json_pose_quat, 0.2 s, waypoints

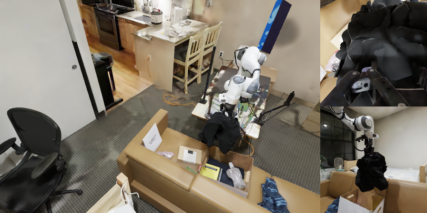R 478 0 692, -1 1 -100, 46 89 0, 52. Camera 1578 46 1680, -65 -36 -66, -48 87 0
{"arm": {"position": [0.478, 0.000, 0.692], "rotation": [0.004, -0.237, -0.971, -0.003], "gripper": 0.052}}

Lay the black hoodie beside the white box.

{"arm": {"position": [0.467, 0.000, 0.704], "rotation": [0.000, -0.258, -0.966, -0.001], "gripper": 0.012}}
